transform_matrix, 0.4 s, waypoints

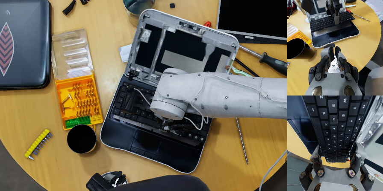R 364 -126 49, 0 0 -100, 86 -52 0, 94. L 224 38 88, 58 -71 -39, -78 -62 -4, 0. Camera 177 -14 1248, 21 -5 -98, -22 -97 0
right matrix: 0.516 0.856 -0.003 0.364 0.856 -0.516 0.003 -0.126 0.001 -0.004 -1.000 0.049; gripper: 0.094
left matrix: 0.219 -0.782 0.583 0.224 -0.328 -0.622 -0.711 0.038 0.919 -0.035 -0.393 0.088; gripper: 0.000

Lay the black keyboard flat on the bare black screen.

right matrix: 0.575 0.814 0.086 0.403 0.818 -0.572 -0.056 -0.225 0.004 0.103 -0.995 0.174; gripper: 0.078
